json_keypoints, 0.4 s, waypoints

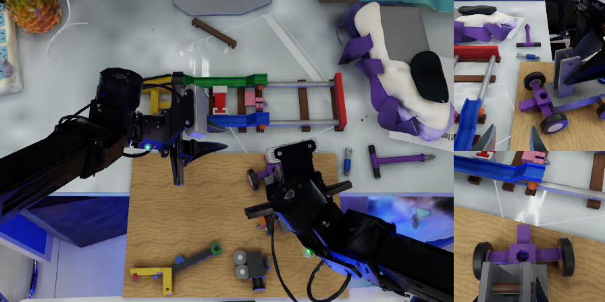R 255 -114 83, 72 18 -67, 24 -97 0, 22. L 316 -11 120, 3 -94 -34, -100 -2 -3, 23. Camera -5 -2 855, 37 -2 -93, -4 -100 1
{"right": {"points": [169.3, -135.4, 164.0, 250.3, -93.3, 83.4, 260.5, -133.9, 83.3]}, "left": {"points": [311.9, 101.4, 161.1, 294.1, -11.8, 119.4, 337.1, -10.9, 120.7]}}

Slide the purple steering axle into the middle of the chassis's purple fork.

{"right": {"points": [172.7, -128.7, 166.7, 264.1, -106.4, 91.6, 266.8, -126.3, 91.6]}, "left": {"points": [312.1, 101.3, 160.9, 294.1, -11.8, 119.2, 337.1, -10.9, 120.4]}}
